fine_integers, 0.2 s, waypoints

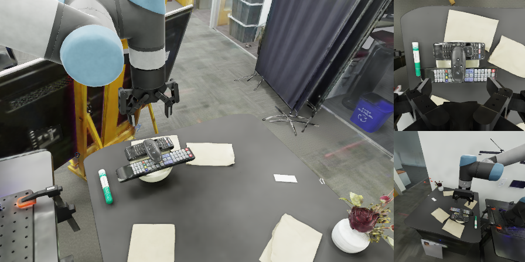R 482 82 218, 0 0 -100, 100 0 0, 85. Camera 336 -394 613, 39 65 -66, 89 -45 8
48169,8229,21816,-22162,-22193,-28,8479

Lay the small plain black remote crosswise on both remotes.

done
